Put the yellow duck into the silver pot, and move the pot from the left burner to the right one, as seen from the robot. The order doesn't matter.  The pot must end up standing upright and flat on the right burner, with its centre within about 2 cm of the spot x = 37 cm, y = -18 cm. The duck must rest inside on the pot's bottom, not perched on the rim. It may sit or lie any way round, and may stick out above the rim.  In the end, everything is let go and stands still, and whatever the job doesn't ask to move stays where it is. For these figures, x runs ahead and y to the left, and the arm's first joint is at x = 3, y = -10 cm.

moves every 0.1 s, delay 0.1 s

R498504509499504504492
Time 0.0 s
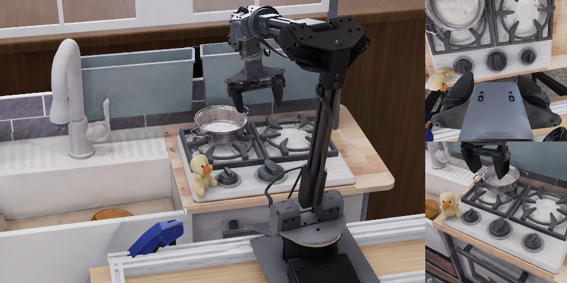C532 R519670552515598509402515492056

R496510518497508508492
R496514527497509508488
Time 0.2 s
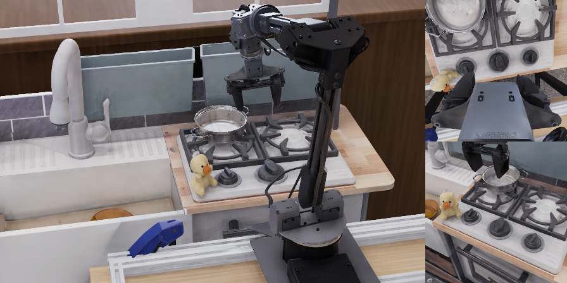C532 R518670553511599509401511495051

R496519532497508507491
R496519530497506506495
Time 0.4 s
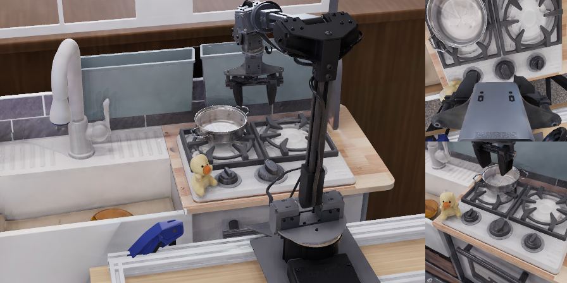C532 R517672559505600507400505502043

R497520526496505505493
R497519522497505505494
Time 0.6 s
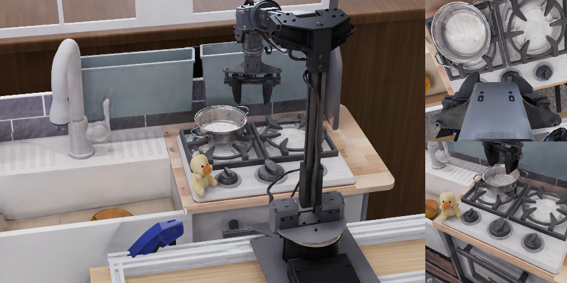C532 R516674564501600506400501505041

R497519518497504504500
R497516514498503503500
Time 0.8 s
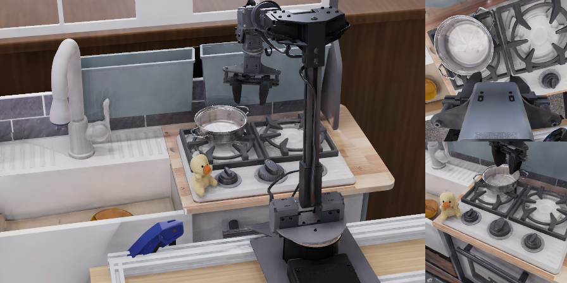C532 R516678569497600504401496510035

R497513512498502502500
R498513507498503503500
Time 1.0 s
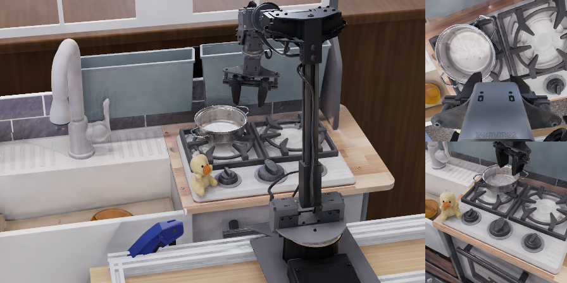C532 R515680572495600504401494512035

R498512504498503503500
R499512502498503503500
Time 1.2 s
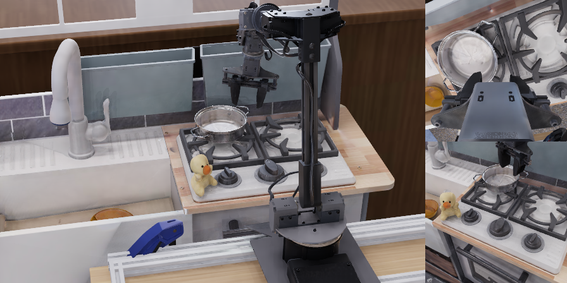C532 R515681574492600503401492514035

R499512501498502503500
R499511502498502503500
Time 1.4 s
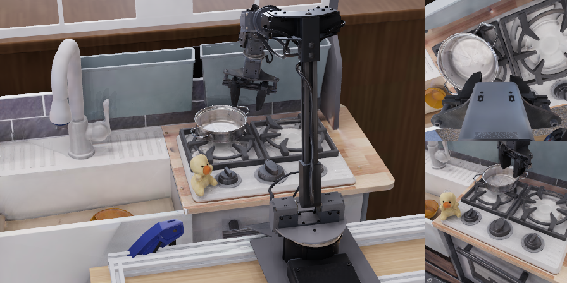C532 R515683574490599503402489516035

R499512501497502502500
R499511500498502501500
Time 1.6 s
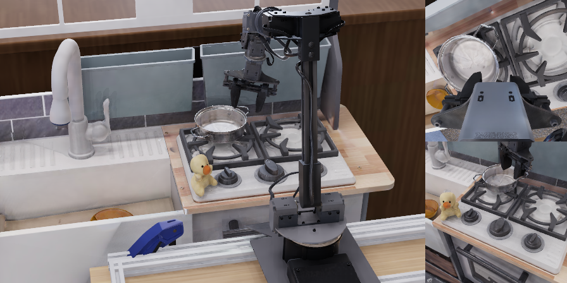C532 R515684575487599502403487518035

R499507501
R499505499
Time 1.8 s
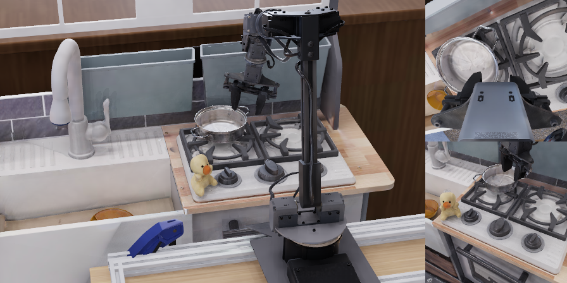C532 R515685575487599502403487519035

R499505499
R499505499
R499505499
R499505499
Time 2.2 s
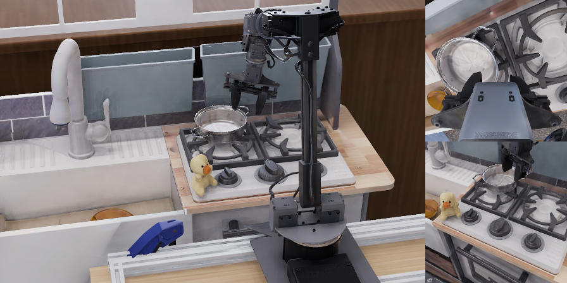C532 R515685575487599502403487519035

R499503499
R499502499
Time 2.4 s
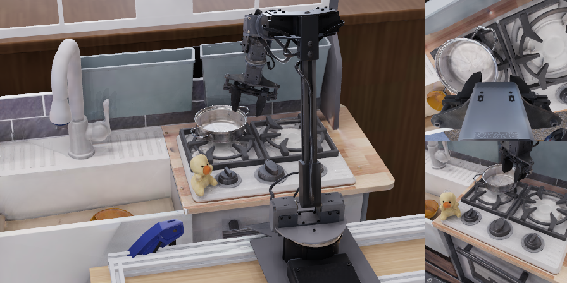C532 R515686575487599502403487519035

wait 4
R499508500
R498516500
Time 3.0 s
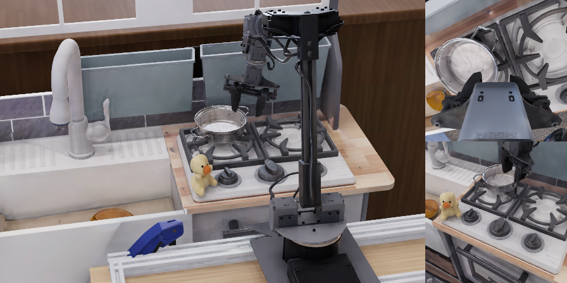C532 R515686575487599502403487519035

R498520500
R498522498
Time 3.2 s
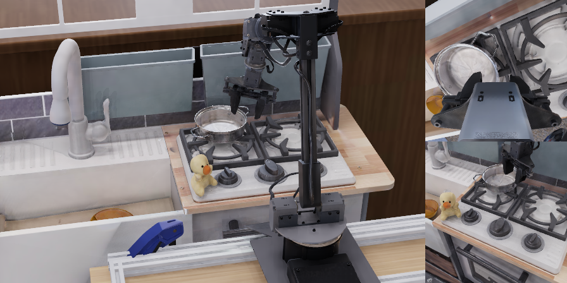C532 R515688577487599504403486520035

R498519498
R498515498
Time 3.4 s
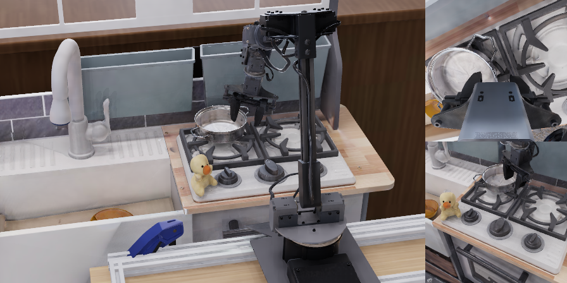C532 R515693577487599504403486521035

R498508498499499500465
R498503497499499500465
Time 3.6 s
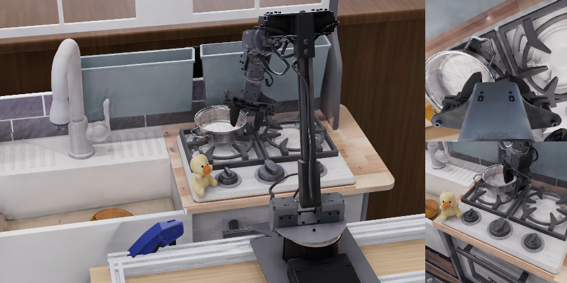C532 R515695577487599503403486521028

R499501498499499500481
R500501498499499500493
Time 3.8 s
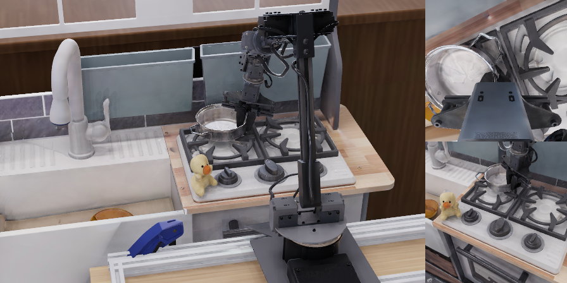C532 R514696577486599503403486520008

R499501498499500500494
R500501498499500500493
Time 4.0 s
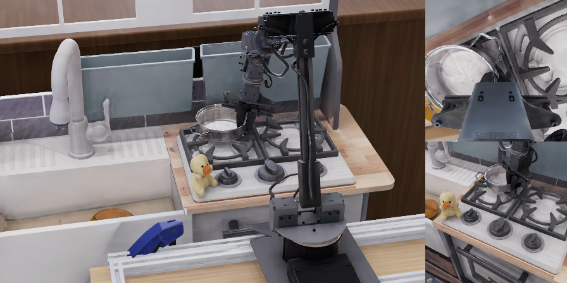C532 R514696577486599503403486520008

R500492498
R499483499
R500478499
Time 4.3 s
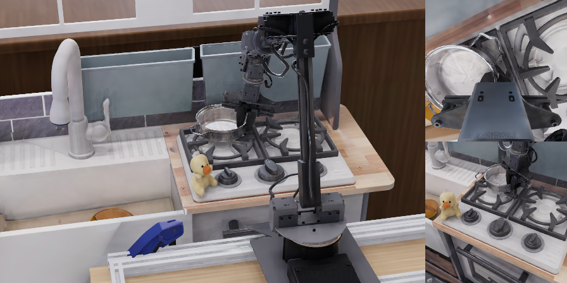C532 R514696576486599501403487520008

R500476501
R500481504503500500494
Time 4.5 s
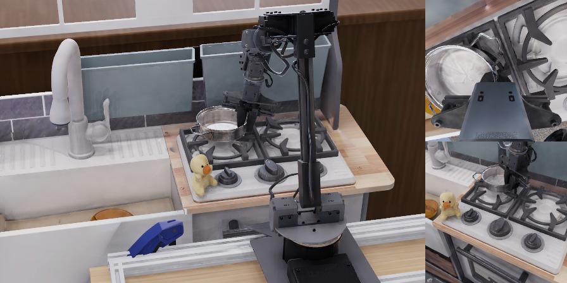C532 R514694574487599498403487520008

R499488505504500500494
R499493503
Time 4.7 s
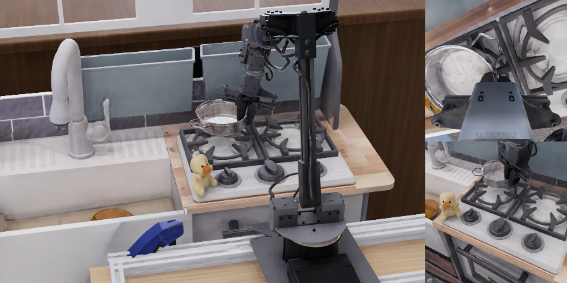C532 R514691575486599499403487520008

R499494502
R500494502
R500493503
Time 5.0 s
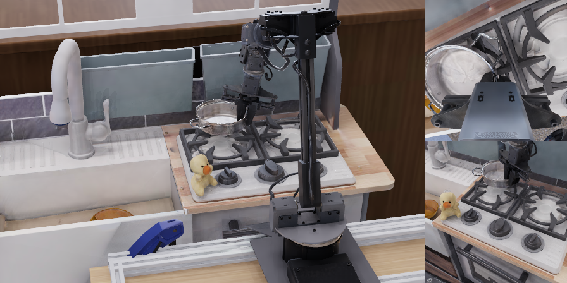C532 R514691575486599499403487520008

R500495502
R500497502
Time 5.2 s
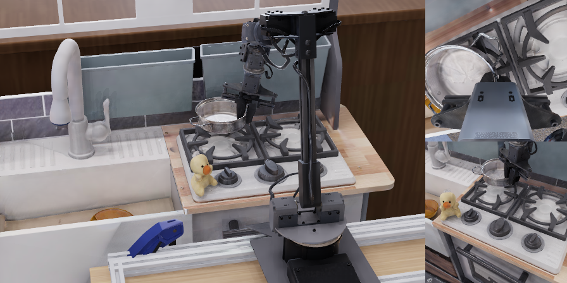C532 R514690575486599500403486520008

R500498501
hold
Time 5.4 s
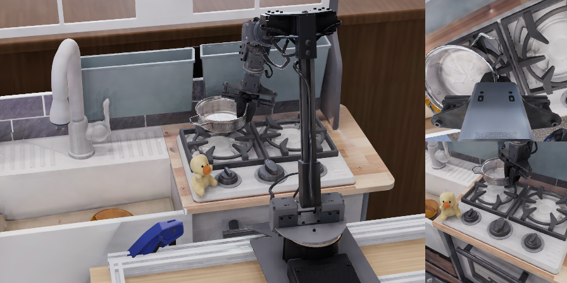C532 R514690575486599500403486520008

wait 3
R510500500
R521499500
R532499499
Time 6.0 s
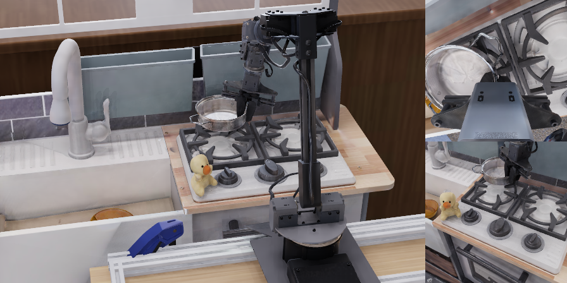C532 R515689575486599501403486519008

R540500499
R538500498
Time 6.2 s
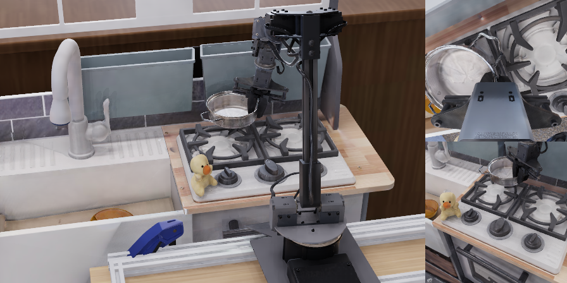C532 R521688577486599503403486518008

R538501497
R539501496
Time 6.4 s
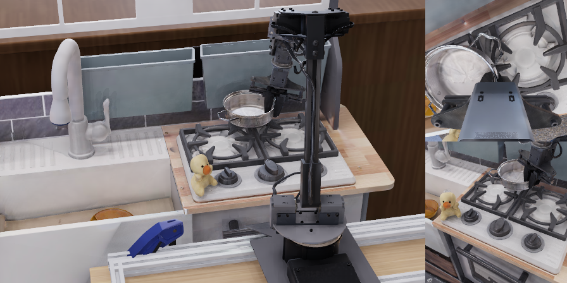C532 R528688577487599503403486518008

R539501496
R534507497
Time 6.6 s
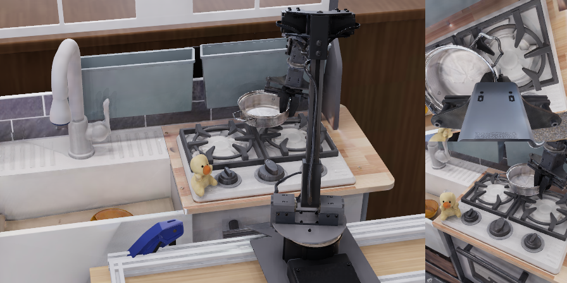C532 R534688576487599503403487518008

R528512497
R523514497
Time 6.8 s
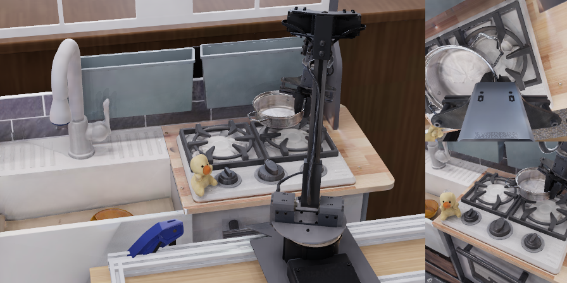C532 R542688576487599503403487518008

R519513497
R514512498
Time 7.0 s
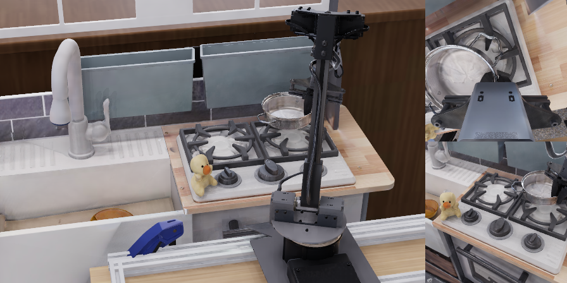C532 R546689576487599503403487519008

R507513498
R503514498
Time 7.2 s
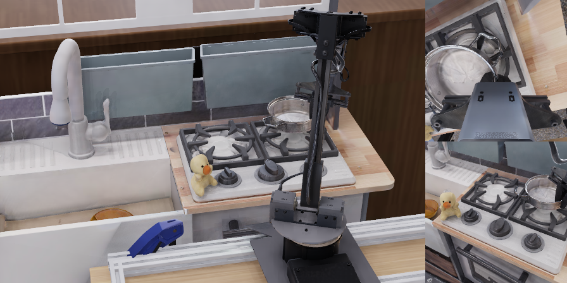C532 R548690575487599503403487519008

R502514497
R502514497
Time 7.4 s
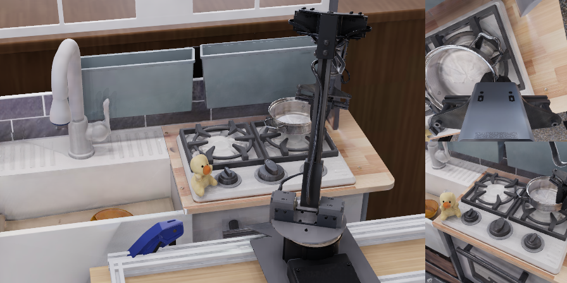C532 R548691576488599503403487519008

R502513497
R502514496
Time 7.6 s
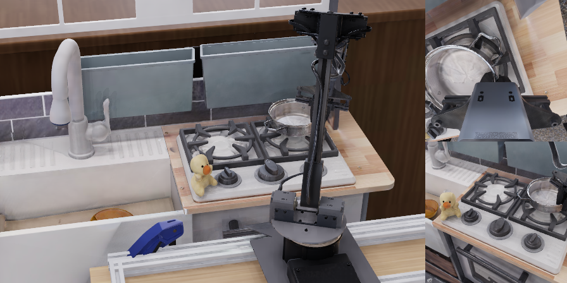C532 R548693576488599504403487519008

R502513496
R501509496498500501520
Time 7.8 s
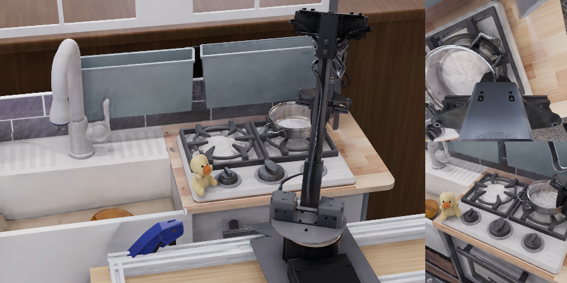C532 R548694576488599504403488519008

R501507496498501501520
R501507496498501501514
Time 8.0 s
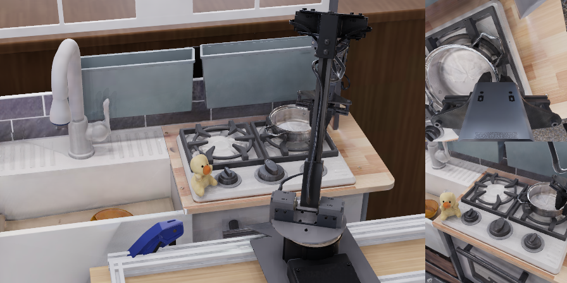C532 R548695576488599504403488519019

R501506497
R501506497
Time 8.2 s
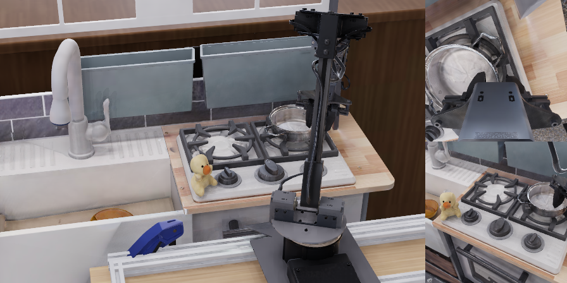C532 R548695576488599504403488519026

R501506496
R501505497
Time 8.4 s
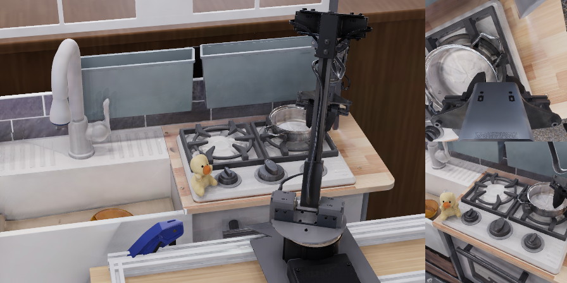C532 R549695576488599503403488519026

R500504498
R500502499
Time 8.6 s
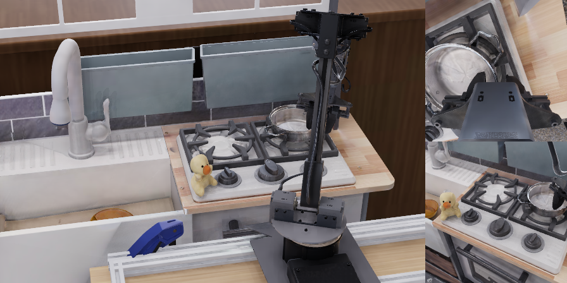C532 R549696576488599503403487520026

hold
hold
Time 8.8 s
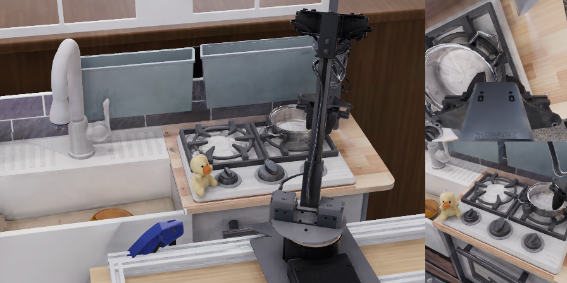C532 R549696576487599502403487520026

hold
R500488500
R500475500
R494459497501494499500
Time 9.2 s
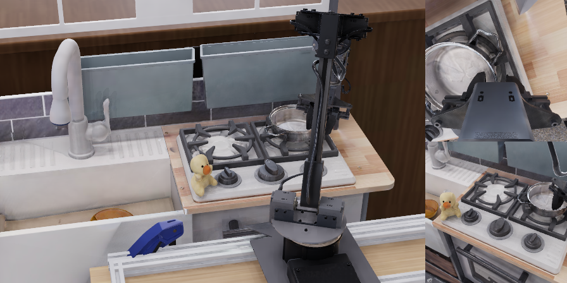C532 R548696575487599500403487520026

R488447495503489498500
R478459491504488498506
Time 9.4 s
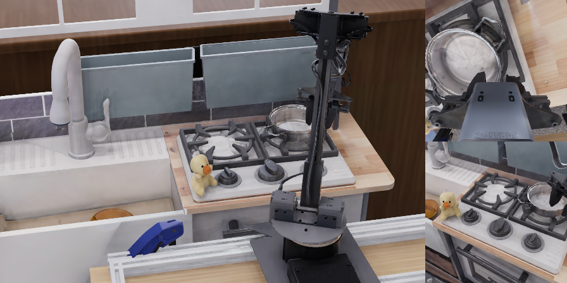C532 R547689572486599498402486517026

R470477487504488497506
R467487483502487497500
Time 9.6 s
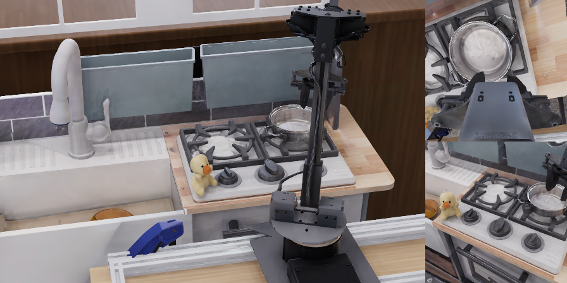C532 R543681571487599500401487509030

R478492488501491498500
R478493488501492498510
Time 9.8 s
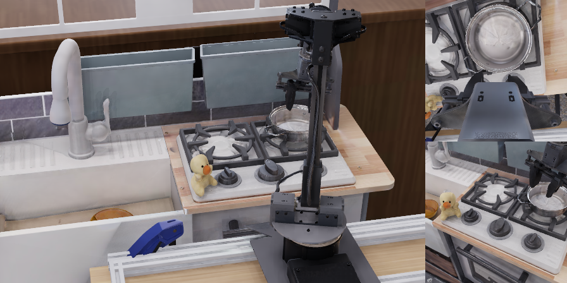C532 R537680568488599499401488502031

R472494484501490498510
R466494481502488498505
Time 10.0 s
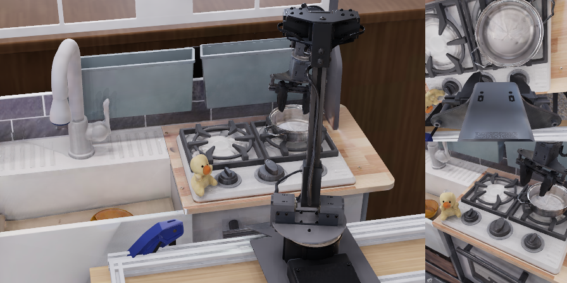C532 R533680565489599498401489496038

R477494488502491498500
R477494488502492498510
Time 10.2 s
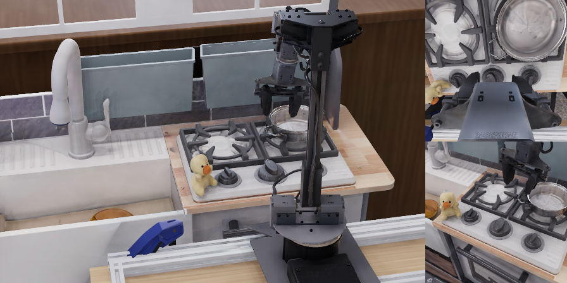C532 R527679562490599497401489489041

R472495484502491497510
R467494480502488498505
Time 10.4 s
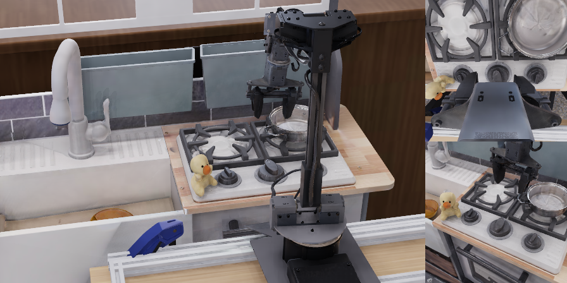C532 R523679559491600497402491485048

R477495487502491499500
R478495488502492498506
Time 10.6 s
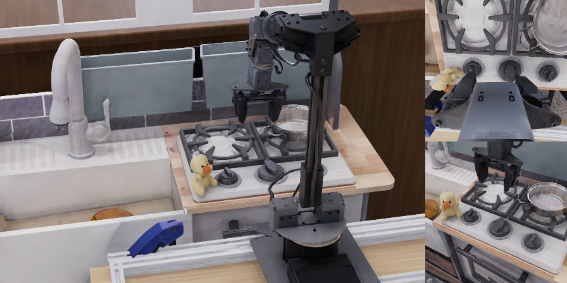C532 R517679555492600497403492477050

R472495484502490498506
R466495480502488498500
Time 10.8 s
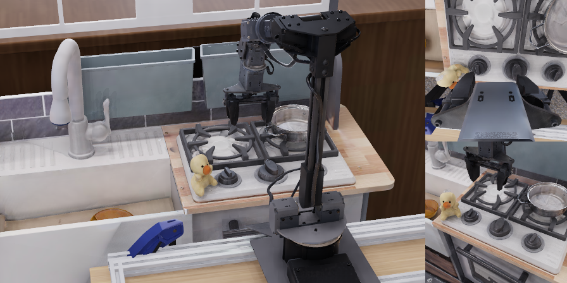C532 R513679553493600497404493473054

R477495487502492499500
R478497487502491499500
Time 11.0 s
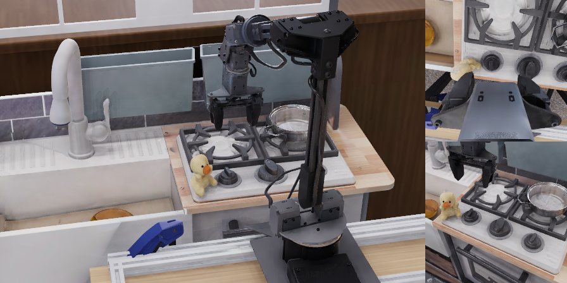C532 R507678549495600496406494466055

R477499485501491498500
R476499485501491499500
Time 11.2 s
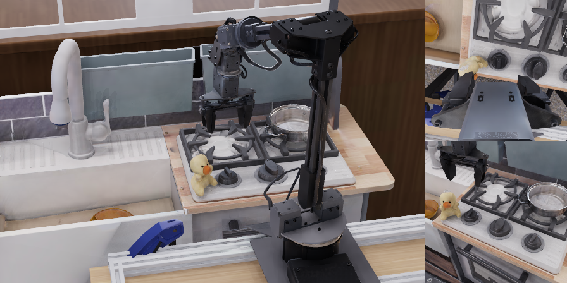C532 R503678547496600496408495462055

R480498488502492499500
R485499491502494499500
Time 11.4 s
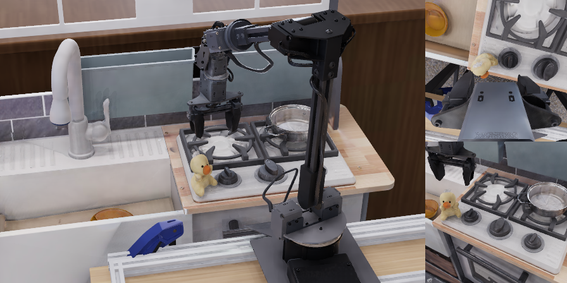C532 R499678545496600496410495458055

R489502494502494499500
R493505495501494499500
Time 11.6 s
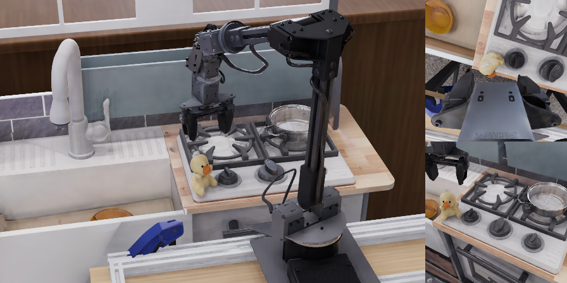C532 R496679543497600497412496453055

R495506496501494499500
R496506497501495499500
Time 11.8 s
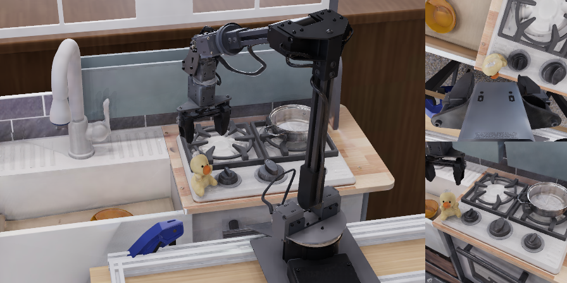C532 R495679542497600498413496451055

R496506497500495498500
R496506497500494498500
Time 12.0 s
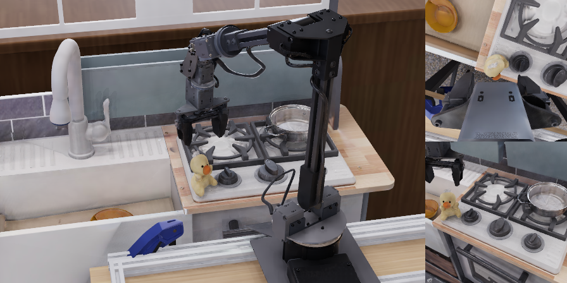C532 R494680542497600498414496449055

R496506498501494499500
R497504498501496499500
